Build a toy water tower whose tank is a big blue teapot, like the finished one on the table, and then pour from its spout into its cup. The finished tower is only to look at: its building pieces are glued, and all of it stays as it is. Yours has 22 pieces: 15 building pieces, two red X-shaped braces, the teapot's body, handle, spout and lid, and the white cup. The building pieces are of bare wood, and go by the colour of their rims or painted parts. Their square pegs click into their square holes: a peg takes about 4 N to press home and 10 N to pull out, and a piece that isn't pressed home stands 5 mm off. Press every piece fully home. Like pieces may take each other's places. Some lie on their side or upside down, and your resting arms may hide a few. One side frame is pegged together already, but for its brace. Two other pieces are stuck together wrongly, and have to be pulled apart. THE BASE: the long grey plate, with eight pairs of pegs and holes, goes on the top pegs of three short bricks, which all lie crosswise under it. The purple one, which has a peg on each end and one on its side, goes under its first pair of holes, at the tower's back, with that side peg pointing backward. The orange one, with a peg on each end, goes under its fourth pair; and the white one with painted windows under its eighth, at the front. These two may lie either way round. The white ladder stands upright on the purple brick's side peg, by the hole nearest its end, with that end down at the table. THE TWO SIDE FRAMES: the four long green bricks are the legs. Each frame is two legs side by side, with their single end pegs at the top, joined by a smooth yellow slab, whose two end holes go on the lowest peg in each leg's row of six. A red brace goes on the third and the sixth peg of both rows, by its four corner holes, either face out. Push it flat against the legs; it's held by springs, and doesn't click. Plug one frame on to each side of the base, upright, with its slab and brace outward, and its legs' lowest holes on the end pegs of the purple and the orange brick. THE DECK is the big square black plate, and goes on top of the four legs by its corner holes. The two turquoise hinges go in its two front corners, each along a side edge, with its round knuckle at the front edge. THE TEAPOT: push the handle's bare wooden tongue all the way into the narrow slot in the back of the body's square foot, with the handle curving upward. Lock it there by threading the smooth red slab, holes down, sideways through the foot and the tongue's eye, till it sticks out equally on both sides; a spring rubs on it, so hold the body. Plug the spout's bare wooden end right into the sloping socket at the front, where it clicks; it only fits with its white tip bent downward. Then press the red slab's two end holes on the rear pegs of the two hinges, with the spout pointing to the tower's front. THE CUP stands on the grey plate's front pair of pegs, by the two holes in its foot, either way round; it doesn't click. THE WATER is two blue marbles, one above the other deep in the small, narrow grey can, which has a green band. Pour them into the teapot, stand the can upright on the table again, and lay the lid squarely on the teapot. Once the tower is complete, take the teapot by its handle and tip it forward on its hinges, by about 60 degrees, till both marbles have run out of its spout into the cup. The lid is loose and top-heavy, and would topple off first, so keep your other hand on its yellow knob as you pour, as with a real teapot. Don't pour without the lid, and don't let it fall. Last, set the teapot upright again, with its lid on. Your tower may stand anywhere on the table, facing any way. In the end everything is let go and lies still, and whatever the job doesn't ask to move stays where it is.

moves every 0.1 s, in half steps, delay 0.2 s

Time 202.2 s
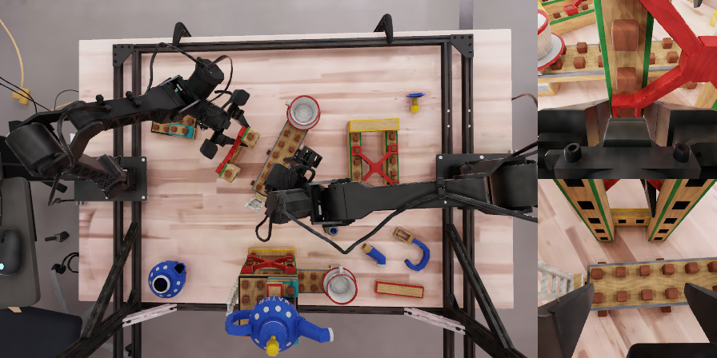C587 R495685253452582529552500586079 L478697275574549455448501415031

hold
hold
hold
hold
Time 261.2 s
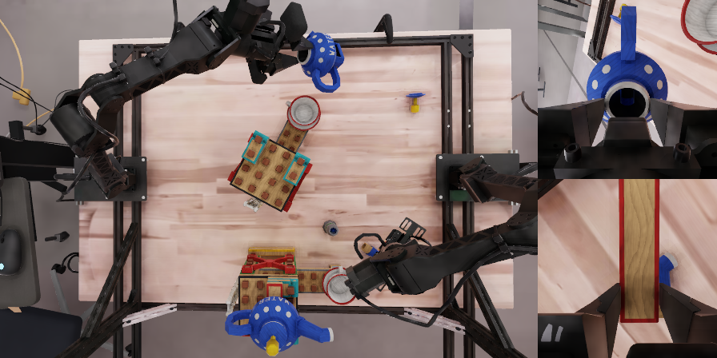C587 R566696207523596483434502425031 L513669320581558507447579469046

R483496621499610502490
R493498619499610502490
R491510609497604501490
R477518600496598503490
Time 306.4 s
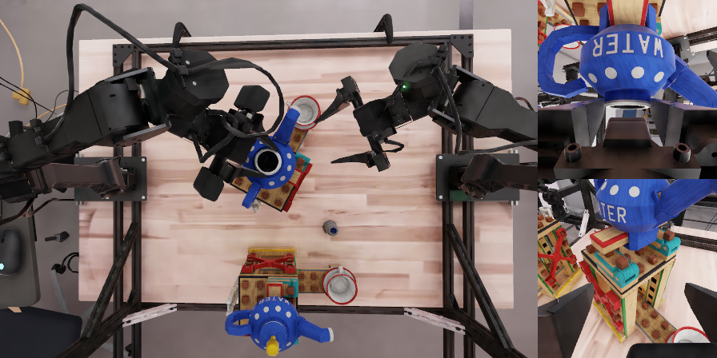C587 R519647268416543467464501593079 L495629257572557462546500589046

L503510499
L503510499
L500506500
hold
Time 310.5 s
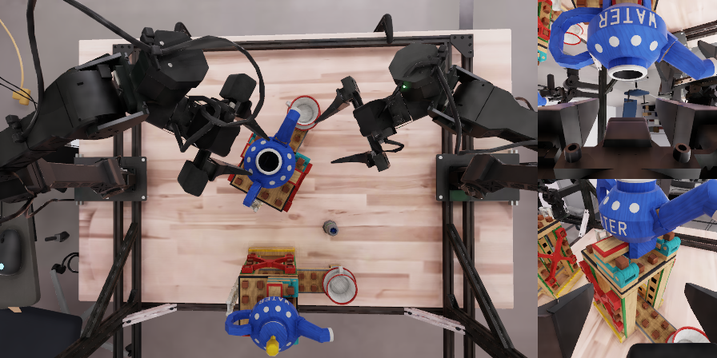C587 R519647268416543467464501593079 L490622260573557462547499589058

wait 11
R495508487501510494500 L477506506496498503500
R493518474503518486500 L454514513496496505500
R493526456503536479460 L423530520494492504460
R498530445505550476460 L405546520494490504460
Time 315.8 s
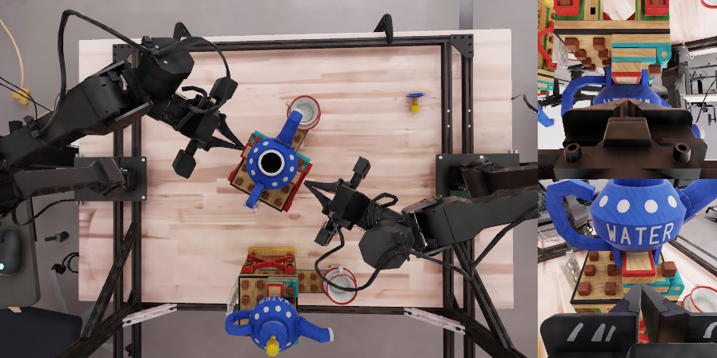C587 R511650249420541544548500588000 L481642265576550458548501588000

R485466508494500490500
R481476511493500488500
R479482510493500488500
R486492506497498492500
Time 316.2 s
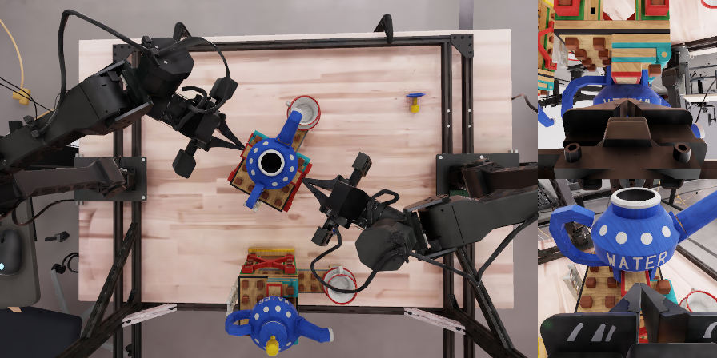C587 R509644250422545543549501587000 L481642265576550458548501588000

R491496505
R492500503
R492500503
R495500502
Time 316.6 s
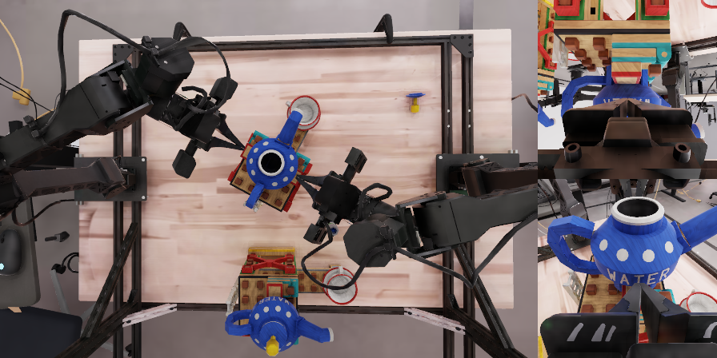C587 R506642251424550542548501588000 L481642265576550458548501588000

R495500502
hold
hold
hold
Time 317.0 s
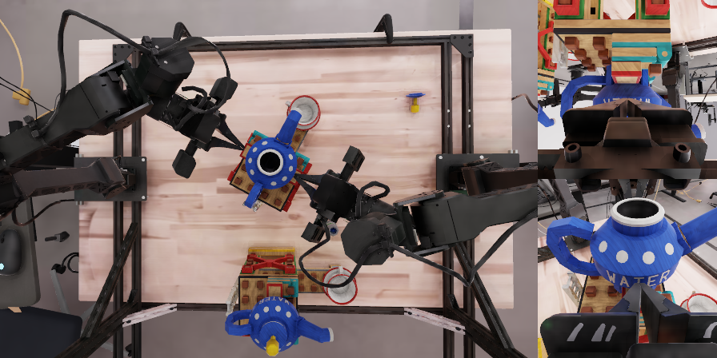C587 R505642252424550542548501588000 L481642265576550458548501588000

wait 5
R511500496499498497500
R521496493500496496500
R547522490503476481540
R571550492504458469540
R595580484501438462540
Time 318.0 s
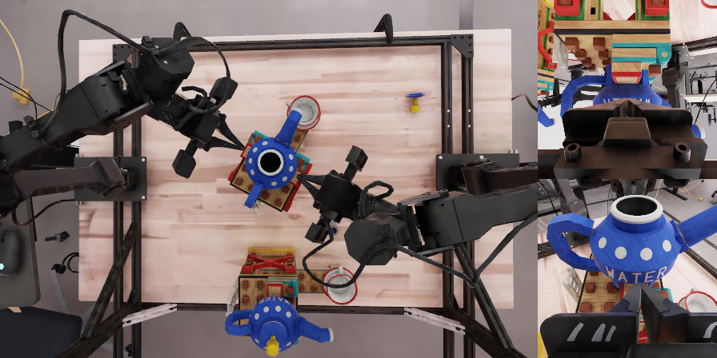C587 R508642251424552539546499589005 L481642265576550458548501588000

R608594480497428461521
R615596465494420468508
R615592452489418477500
R564592433484416492500
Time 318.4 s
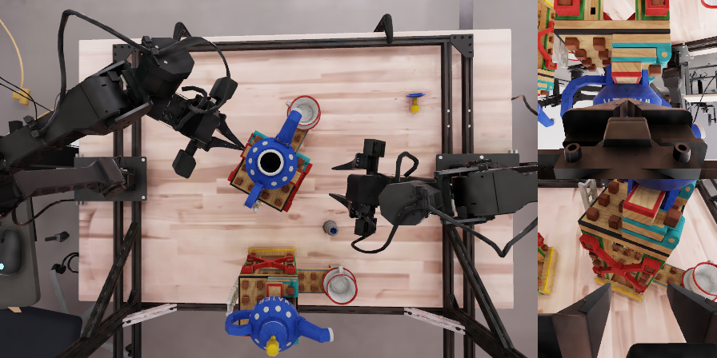C587 R528658248430571507503493600049 L481642265576550458548501588000

R515594420479412501500
R470598416471408517500
R451604418465408525500
R468598433460418536500
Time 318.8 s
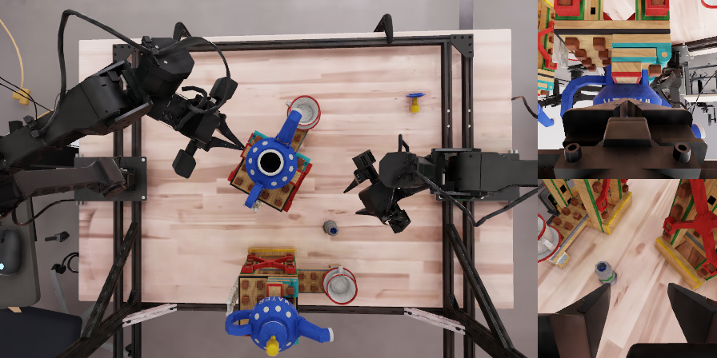C587 R537677235444572458446506584050 L481642265576550458548501588000

R493586445456430543500
R509556469468454533500
R511532483480474522500
R505514494492492507500
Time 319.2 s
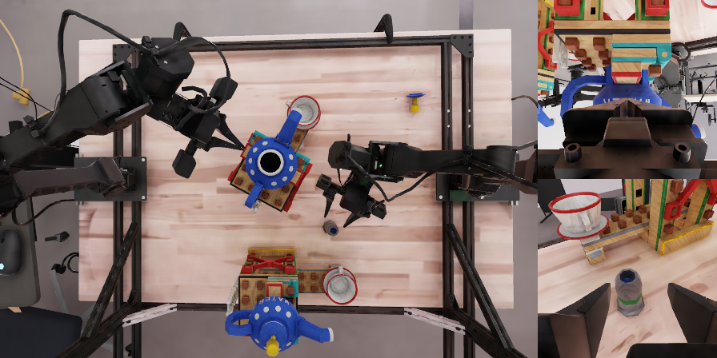C587 R532695223463542417410504542050 L481642265576550458548501588000

R504504497
hold
hold
hold
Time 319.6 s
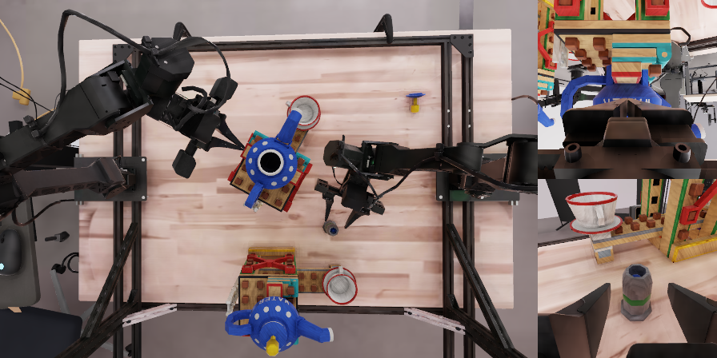C587 R533698221467535412407502536050 L481642265576550458548501588000

hold
R496516489
R492528480
R488540474
R488542474499498502500
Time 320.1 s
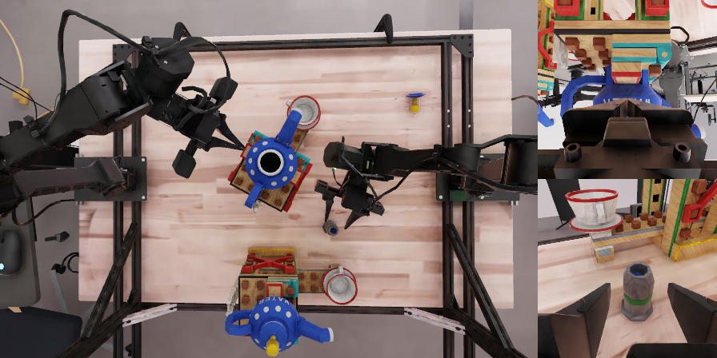C587 R533700220467535412407501536050 L481642265576550458548501588000

R493528483
R497512492
R498502499502502501466
R500502500500502500466
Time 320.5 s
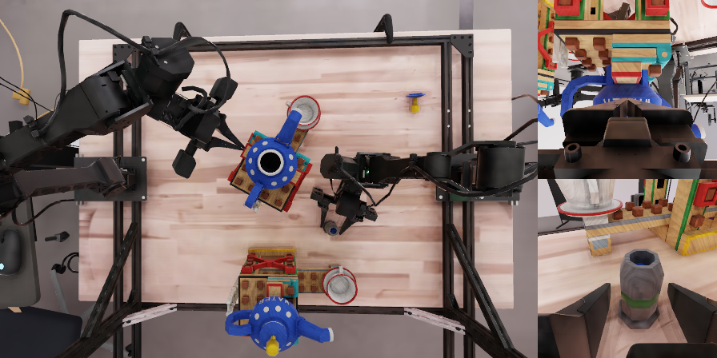C587 R531706216467534412406501535050 L481642265576550458548501588000

R500500500500500500477
R500500500500500500487
R500500500500500500487
R498500499500500500487
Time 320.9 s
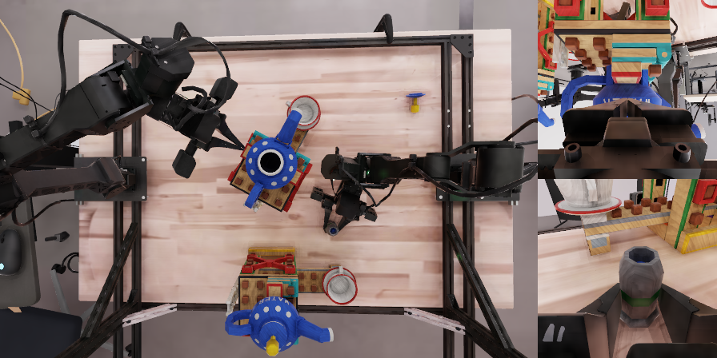C587 R531707216467535412407501536030 L481642265576550458548501588000

hold
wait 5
R501476503504504502490
R502452505505506503490
R506412510510514503490
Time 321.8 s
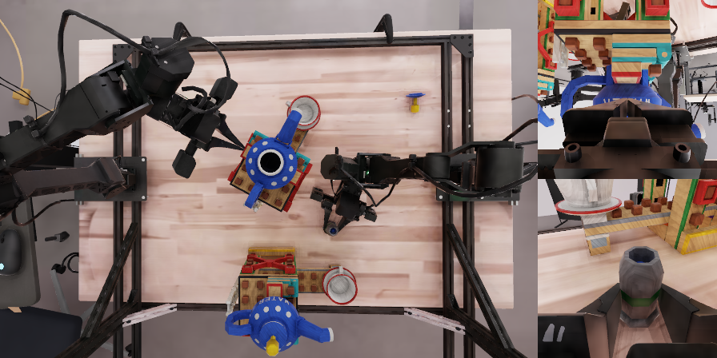C587 R531706216466535413407500536030 L481642265576550458548501588000

R509384513515520505490
R509366522517524506490
R506364532518526509490
R501360543520528510490
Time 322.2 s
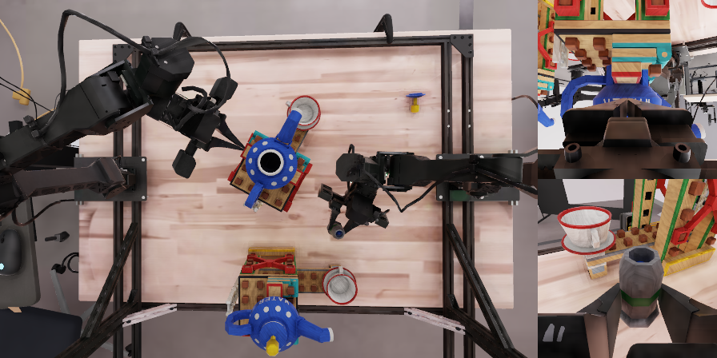C587 R532687218456541420411494545030 L481642265576550458548501588000

R499362548520528510490
R491364560521530508490
R485368566521530508490
R476374575522532509490
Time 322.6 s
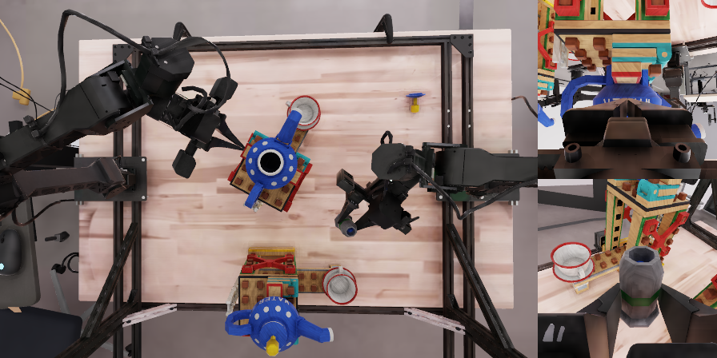C587 R532659227440547435422482560030 L481642265576550458548501588000

R469378581525532512490
R456392590527536513490
R443400597528538511490
R424428601530544512490
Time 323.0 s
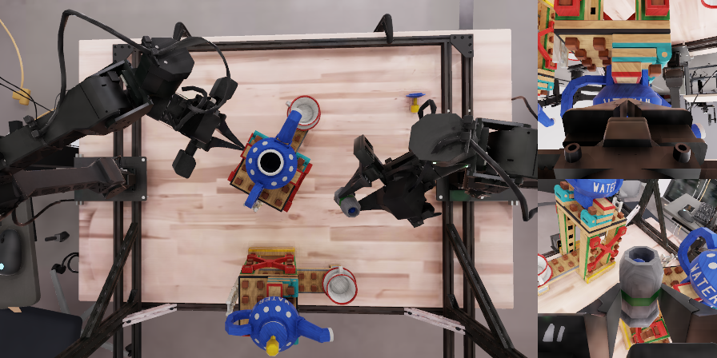C587 R526634242424551459438466571030 L481642265576550458548501588000

R409446600533546514490
R399482582533546514490
R398506563531542513490
R418526535522532511490
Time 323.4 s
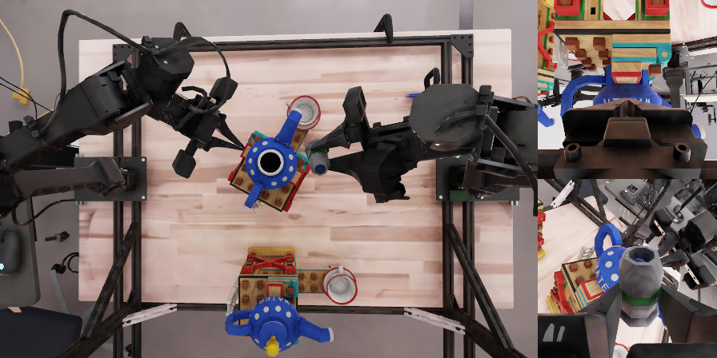C587 R510621261413549495464445576030 L481642265576550458548501588000

R439528519516524508490
R469518509509514504490
R484510501504506502490
R496502503
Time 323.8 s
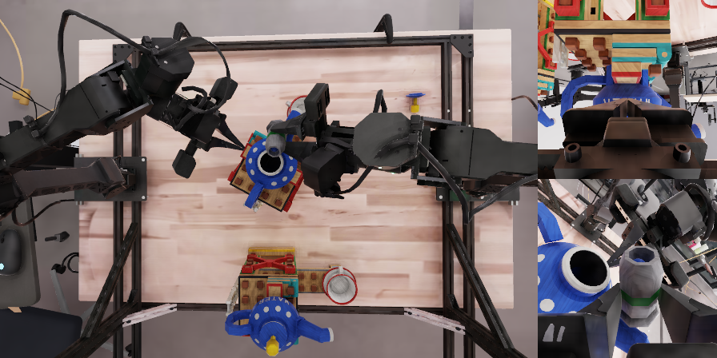C587 R495625268411542520484432572030 L481642265576550458548501588000

hold
hold
hold
hold
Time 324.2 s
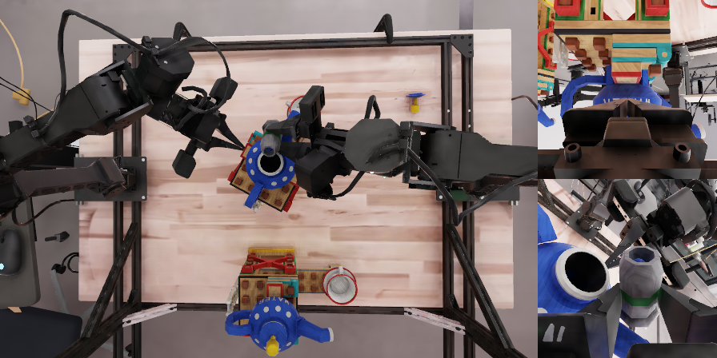C587 R494626268412541521485431571030 L481642265576550458548501588000

hold
R502502501520500496490
R505504504538500494490
R505502504558500491490
R505500509570502490490
R504496506565502490490
R503494504557502492490
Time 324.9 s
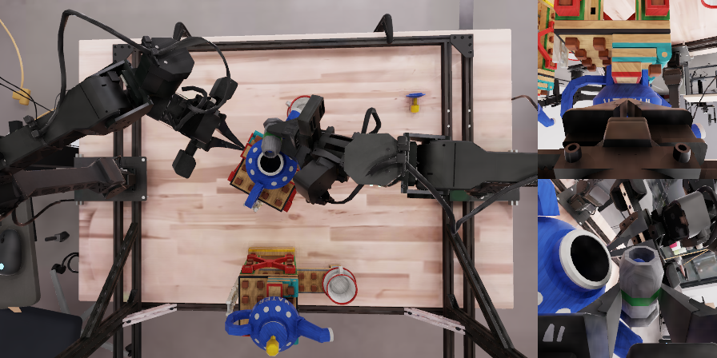C587 R495627269413538532481415549030 L481642265576550458548501588000

R503492504543502494490
R502496501537502493490
R502492501531502495490
R502494501530502497490
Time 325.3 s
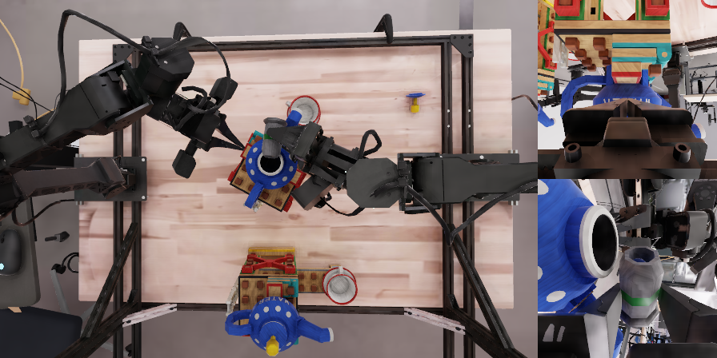C587 R495626270415528545476404514030 L481642265576550458548501588000

R500492500529500496490
R501494498529500494490
R501492498529500494490
R501492498529502494490
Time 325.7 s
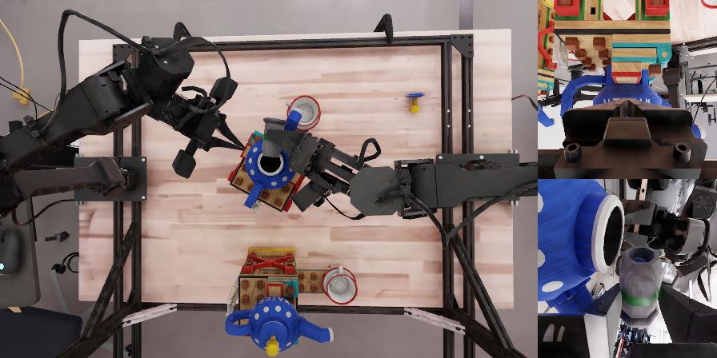C587 R495625270416520550473404494030 L481642265576550458548501588000

R500492496531502495490
R501492494533500496490
R500492491536500495490
R500492491537500493490
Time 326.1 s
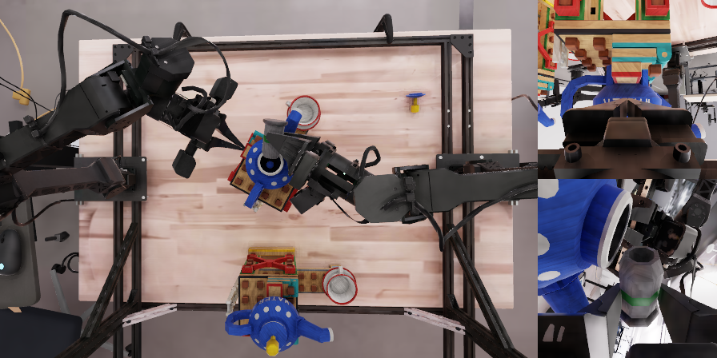C587 R495623269416512554470408474030 L481642265576550458548501588000

R499496493527502495490
R500498496517502497490
R502498501507502499490
hold
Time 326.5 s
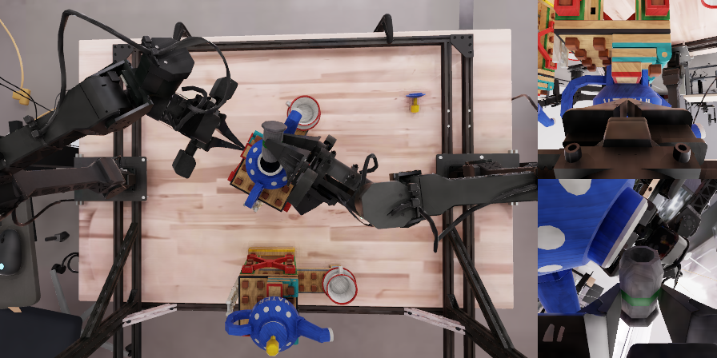C587 R495622267417503555467417455030 L481642265576550458548501588000

R500506504479498503490
R500508509456498507490
R501510512429498512490
R501516512413498513490
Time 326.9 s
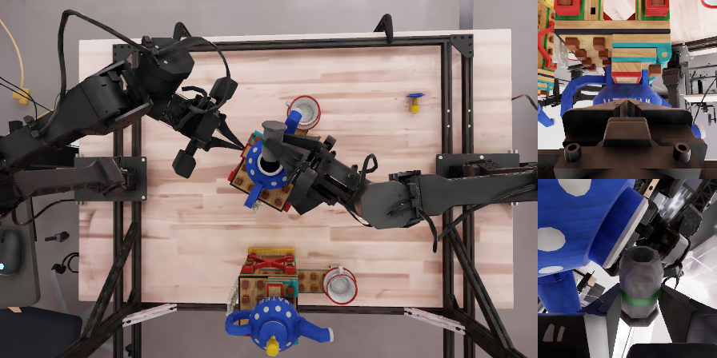C587 R495623268417506555468414461030 L481642265576550458548501588000

R501516507404498515490
R500514500404498515490
R498508495406498514490
R500502491409496513490
